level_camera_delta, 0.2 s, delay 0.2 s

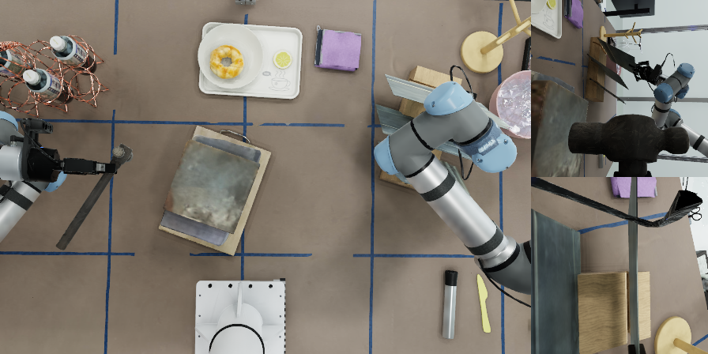R 502 1071 226, 14 87 47, 25 -49 83, 5. L -324 964 62, 98 18 -5, 18 -98 -1, 22. Camera 1300, 2 100 4, 100 -2 0

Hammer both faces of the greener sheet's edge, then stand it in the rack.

R501488494500500500495 L500500500500500500478
